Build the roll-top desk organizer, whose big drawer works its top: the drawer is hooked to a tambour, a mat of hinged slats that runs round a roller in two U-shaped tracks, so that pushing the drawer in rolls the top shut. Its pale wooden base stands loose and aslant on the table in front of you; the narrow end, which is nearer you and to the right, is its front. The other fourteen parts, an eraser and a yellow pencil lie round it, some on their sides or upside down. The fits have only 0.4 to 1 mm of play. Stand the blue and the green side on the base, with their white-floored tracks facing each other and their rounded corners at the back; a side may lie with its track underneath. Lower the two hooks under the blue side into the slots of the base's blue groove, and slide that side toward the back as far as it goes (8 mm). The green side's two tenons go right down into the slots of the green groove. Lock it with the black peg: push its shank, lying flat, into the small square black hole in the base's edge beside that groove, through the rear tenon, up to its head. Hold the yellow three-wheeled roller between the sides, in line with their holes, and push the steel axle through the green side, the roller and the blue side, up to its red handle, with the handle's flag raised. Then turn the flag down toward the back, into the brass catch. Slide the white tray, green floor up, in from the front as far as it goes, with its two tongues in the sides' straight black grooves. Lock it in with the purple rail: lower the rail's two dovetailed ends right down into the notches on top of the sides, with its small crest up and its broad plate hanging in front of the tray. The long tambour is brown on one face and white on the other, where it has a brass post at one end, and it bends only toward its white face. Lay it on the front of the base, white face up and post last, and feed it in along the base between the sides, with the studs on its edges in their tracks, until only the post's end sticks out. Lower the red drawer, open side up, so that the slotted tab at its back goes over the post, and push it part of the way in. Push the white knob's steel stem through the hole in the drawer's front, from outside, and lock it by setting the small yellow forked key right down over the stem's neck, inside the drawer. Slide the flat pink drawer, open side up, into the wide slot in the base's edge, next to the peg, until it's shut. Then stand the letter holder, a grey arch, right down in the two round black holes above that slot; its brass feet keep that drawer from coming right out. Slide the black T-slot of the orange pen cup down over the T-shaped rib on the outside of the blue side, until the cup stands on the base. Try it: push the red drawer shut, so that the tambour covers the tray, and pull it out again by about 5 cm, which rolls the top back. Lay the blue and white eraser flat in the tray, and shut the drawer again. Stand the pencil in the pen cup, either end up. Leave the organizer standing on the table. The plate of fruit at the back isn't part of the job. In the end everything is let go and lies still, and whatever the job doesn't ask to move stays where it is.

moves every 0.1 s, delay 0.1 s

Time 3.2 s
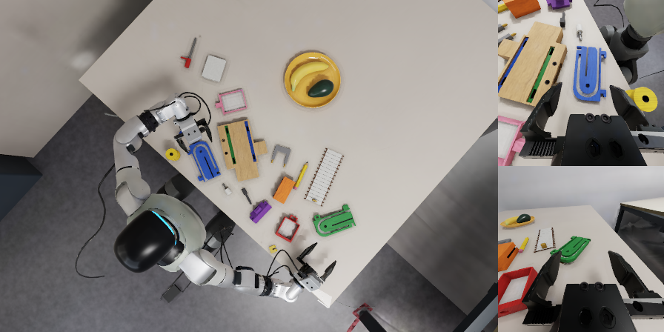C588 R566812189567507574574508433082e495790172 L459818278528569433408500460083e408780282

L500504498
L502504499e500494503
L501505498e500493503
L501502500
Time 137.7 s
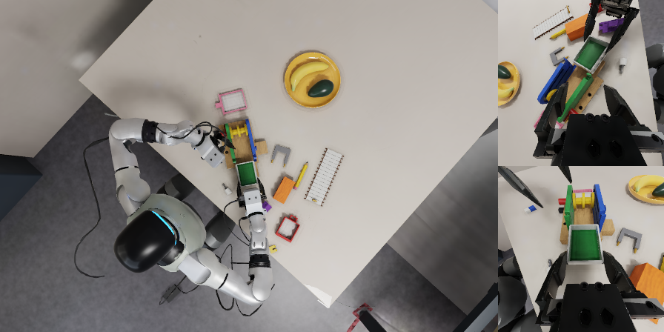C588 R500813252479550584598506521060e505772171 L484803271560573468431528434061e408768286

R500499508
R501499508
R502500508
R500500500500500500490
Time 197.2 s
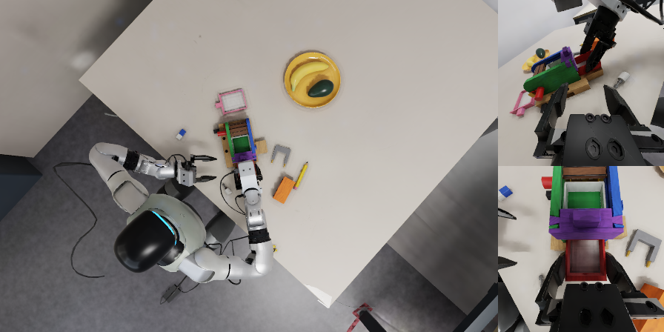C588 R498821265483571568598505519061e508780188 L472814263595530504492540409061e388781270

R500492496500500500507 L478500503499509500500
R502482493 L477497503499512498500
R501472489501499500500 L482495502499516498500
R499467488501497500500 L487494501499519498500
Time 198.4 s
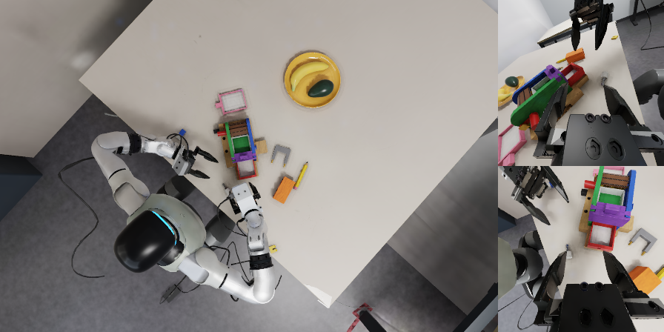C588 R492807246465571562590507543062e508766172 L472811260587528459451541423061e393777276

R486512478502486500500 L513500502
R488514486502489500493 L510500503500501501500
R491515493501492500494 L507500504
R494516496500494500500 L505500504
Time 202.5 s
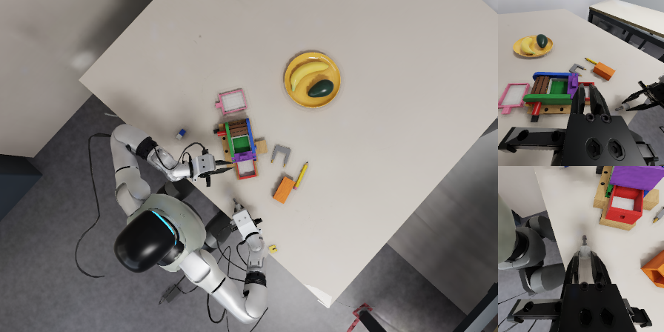C588 R492819229462562568589506545018e500764160 L487795264589544511513498401009e408778283

R527495500508513503490 L514539485501497510500
R525498512508515502490 L513535490503498507500
R519499523507514502490 L511530492504499505500
R513500526506512502490 L508524496504499503500
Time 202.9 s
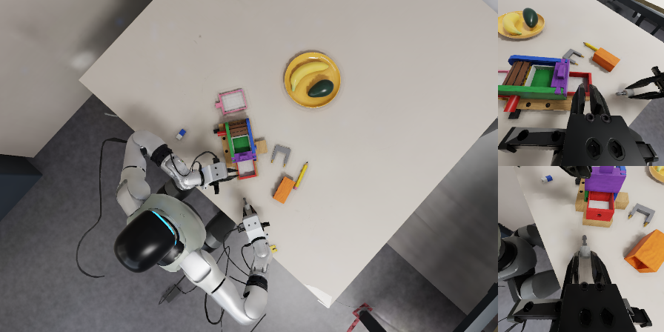C588 R499818231471554579595504532018e499765159 L491807259583554512516497401009e417786280

R509502521503509501490 L506516496503500502500
R505504517501506500490 L504510499
R502504515500504500490 L502506499
R500503512 L502504498
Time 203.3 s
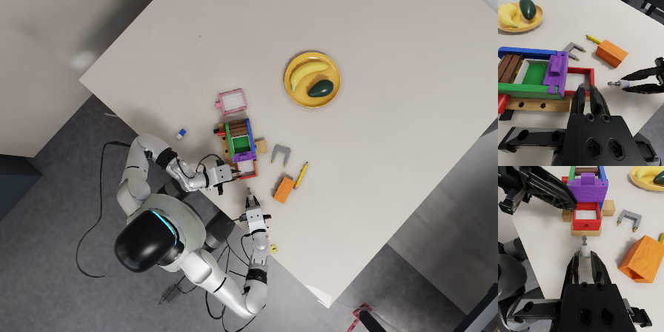C588 R502819238479551584597504523018e500771162 L493813259581556515518501402009e419789278

R499502510500502500490 L502503496
R498501509e498510502 L503502496
R497502509e498511503 L502501497
R499501509 L502499497
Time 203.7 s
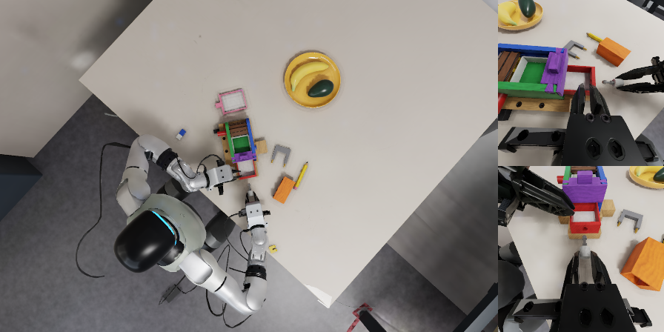C588 R502820242480551584598505520018e500774163 L493815258581556516518501402009e419790277

R500501508 L501498497
R501501506 L501498498
R501500503 L501499497
L501498498
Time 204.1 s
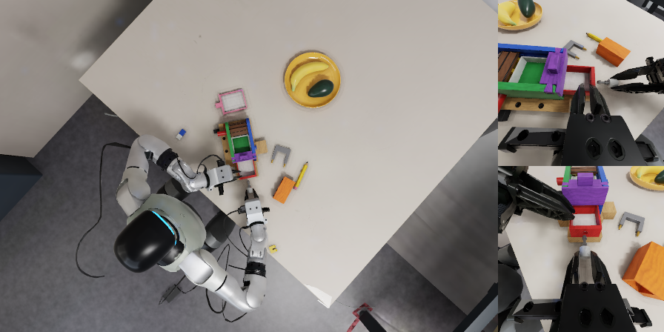C588 R501821244480551584598504520018e500776164 L493815258581556516518501402009e419790277

L501499498
hold
hold
hold
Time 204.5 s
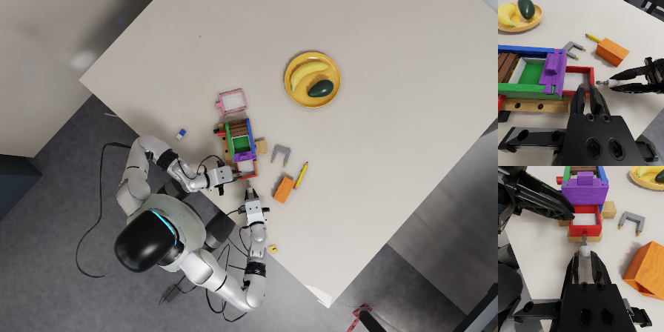C588 R502821244480551584598504520018e500777164 L493815258582556515518501402009e419790277

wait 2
L500502500
L500504500
L500506501
L499508502
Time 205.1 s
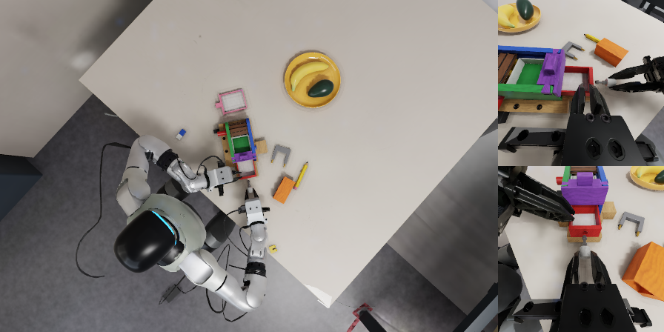C588 R502820244480551584598504520018e500777164 L493815257582555515516502401009e419791277

L499508503
L499508503
L500508503500498500500
L499508503
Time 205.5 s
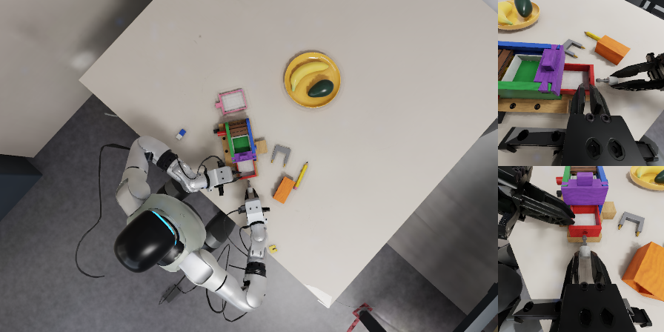C588 R502820244480551584598504520018e500777164 L493817258582555515517501401009e418791276

L499508502
L498510501
L500500500500500500500
L500500500
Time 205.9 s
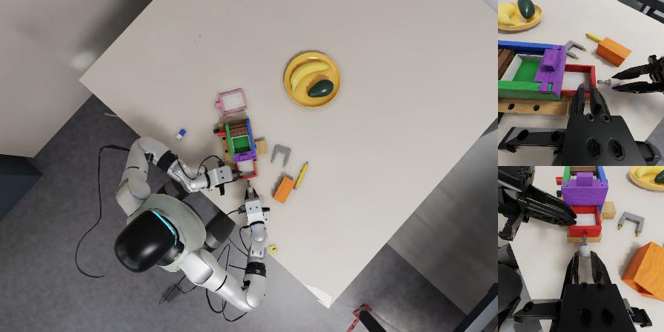C588 R502820244480551584598504520018e500777164 L494817258584553516518501402009e418792275

hold
hold
hold
R500499501498500500507
R501498503496500500500
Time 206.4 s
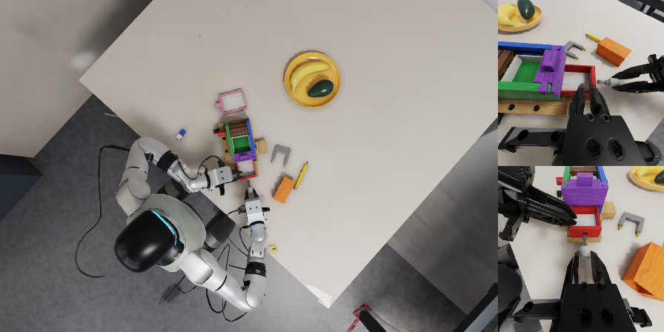C588 R502820244480551584598504521018e500776165 L494817258583553516518501402009e418792275

R500498504497500500500
R498500503
R498501503
R497500505
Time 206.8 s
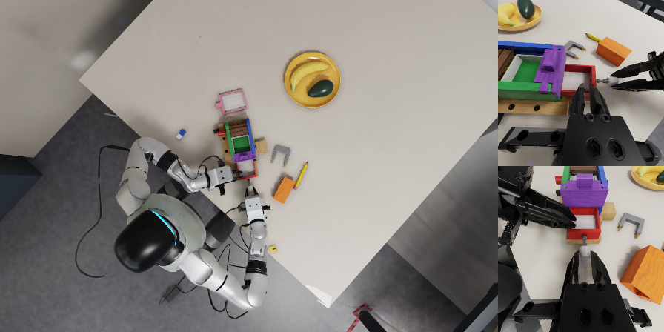C588 R502820246481553582598503521018e501776166 L494817258583553516518501402009e418792275

R498501505
R497500506
R497500507
R498500507
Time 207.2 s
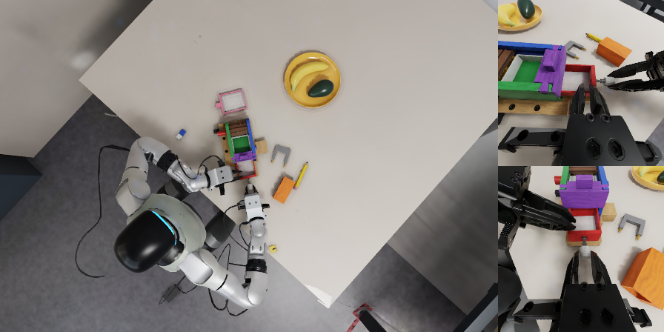C588 R501820247481554582598503520018e501777167 L494817258583553516518501402009e418792275

R498500507
R499500507
R499500508
R498500508
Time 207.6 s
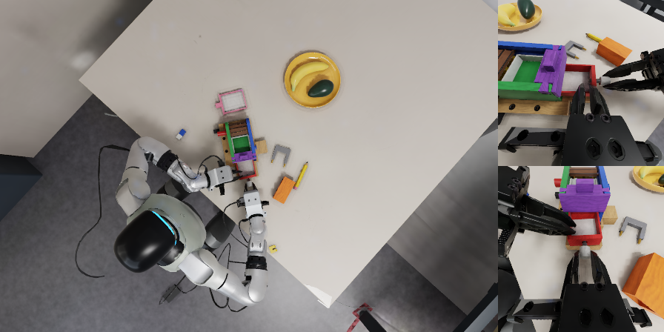C588 R501820250481553582598503521018e502778168 L494817258583553516518501402009e418792275

R499502507
R499501507
R500500500500500500500
R500500500
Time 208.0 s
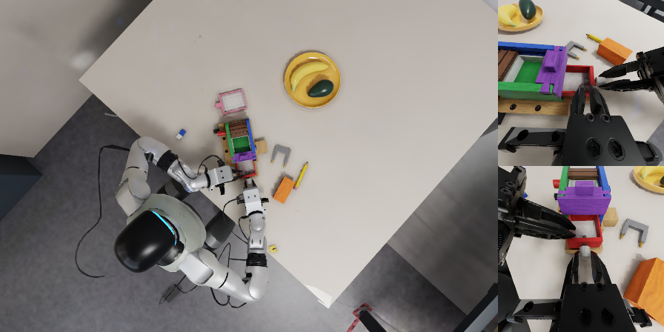C588 R501820252481554582598503521018e502779170 L494817259583553516518501402009e418792276

hold
hold
hold
hold
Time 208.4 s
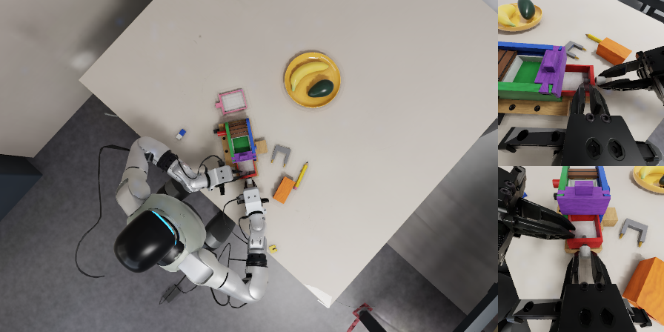C588 R501820251481554582598503520018e502779170 L494817258583553516518501402009e418792275

R499500502
R498500504500499501500
R498500505
R499500505
R499500503
